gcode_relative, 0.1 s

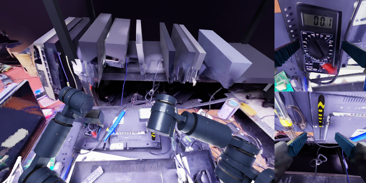R 547 -81 144, 41 1 -91, -5 100 -1, 63. L 553 247 89, 20 -3 -98, -14 -99 1, 88. Base. Camera 151 -1 719, 73 1 -68, 0 -100 -1

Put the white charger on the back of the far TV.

T2 G91 G1 X-0.8 Y0.9 Z1.3 A0.1 B0.1 C0.0 S88.4
